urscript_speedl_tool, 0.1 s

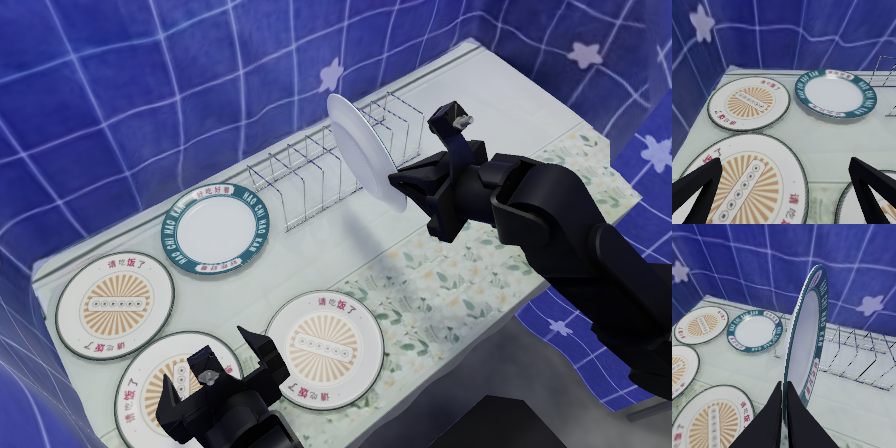R 75 457 343, -72 45 52, 59 2 81, 3. L -160 595 170, -56 36 75, 80 0 60, 99. Camera 707, 0 85 52, 100 0 0

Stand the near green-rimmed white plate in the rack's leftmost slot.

speedl(in_tool([0.057, -0.115, 0.015, 0.48, -0.14, 0.46]), a=5) # right
rq_move(255) # right
speedl(in_tool([0.000, 0.000, 0.000, 0.00, 0.00, 0.00]), a=5) # left
rq_move(0) # left
